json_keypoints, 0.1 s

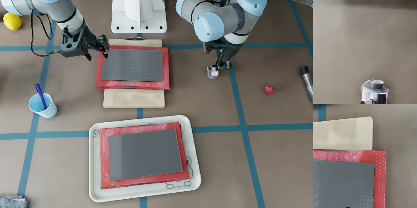R 325 -160 95, 1 26 -96, -5 -96 -26, 66. L 367 310 76, 0 0 -100, -100 0 0, 15. Camera 850 2 799, -41 7 -91, 6 100 5
{"right": {"points": [323.4, -191.3, 210.4, 327.3, -118.7, 105.8, 323.0, -201.1, 83.4]}, "left": {"points": [366.5, 309.5, 196.3, 349.2, 309.5, 76.3, 384.2, 309.5, 76.3]}}

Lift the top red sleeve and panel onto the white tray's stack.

{"right": {"points": [323.2, -191.2, 210.3, 327.1, -118.7, 105.7, 322.8, -200.9, 83.3]}, "left": {"points": [365.3, 307.5, 219.0, 327.8, 307.5, 99.0, 403.0, 307.5, 99.1]}}
